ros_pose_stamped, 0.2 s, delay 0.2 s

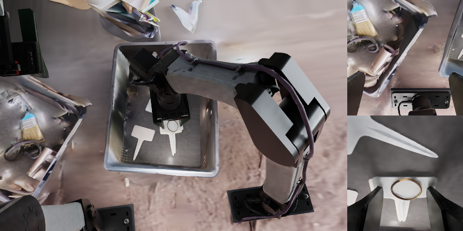R 246 -2 39, 8 -1 -100, 0 -100 1, 45. L 273 273 323, 44 0 -90, -2 -100 -1, 87. Camera -5 24 720, 37 -5 -93, -13 -99 0
right_pose: {position: {x: 0.2459, y: -0.0022, z: 0.0389}, orientation: {x: 0.999, y: -0.001, z: 0.040, w: 0.007}}
right_gripper: {position: 0.0451}
left_pose: {position: {x: 0.2735, y: 0.2730, z: 0.3235}, orientation: {x: -0.975, y: 0.014, z: -0.224, w: 0.004}}
left_gripper: {position: 0.0870}

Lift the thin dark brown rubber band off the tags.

right_pose: {position: {x: 0.2451, y: -0.0029, z: 0.0355}, orientation: {x: 0.999, y: -0.001, z: 0.035, w: 0.010}}
right_gripper: {position: 0.0305}
left_pose: {position: {x: 0.2734, y: 0.2729, z: 0.3235}, orientation: {x: -0.975, y: 0.014, z: -0.224, w: 0.004}}
